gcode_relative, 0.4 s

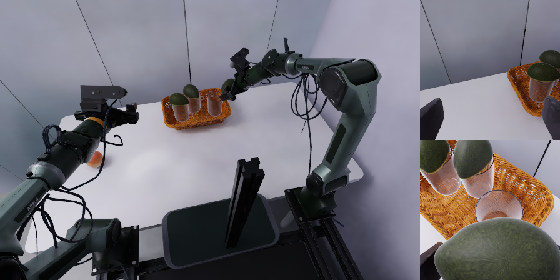R 439 -149 183, 46 45 -76, 69 -73 -1, 89. L 317 234 293, 91 -22 -35, -24 -97 -2, 92. Camera -202 70 727, 60 -13 -79, -22 -98 0

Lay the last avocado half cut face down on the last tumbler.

T1 G91 G1 X-0.4 Y0.4 Z-0.1 A0.0 B0.0 C0.0 S82.6
T2 G91 G1 X-0.2 Y-0.5 Z0.4 A-0.1 B0.0 C0.0 S92.7
